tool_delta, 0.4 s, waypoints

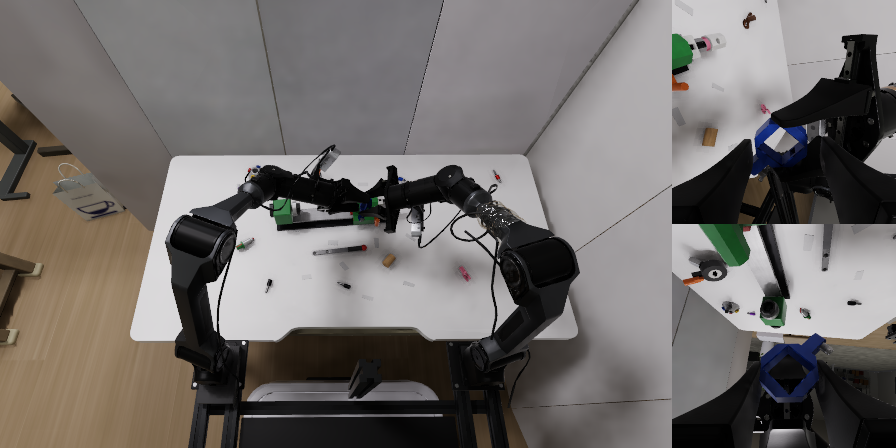R 76 799 464, -77 62 14, -8 12 -99, 42. L 59 792 467, 93 37 -2, 37 -92 -14, 53. Camera 1012, 0 89 46, 100 0 0

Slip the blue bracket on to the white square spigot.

R522487493495523451458 L455482411530501504503
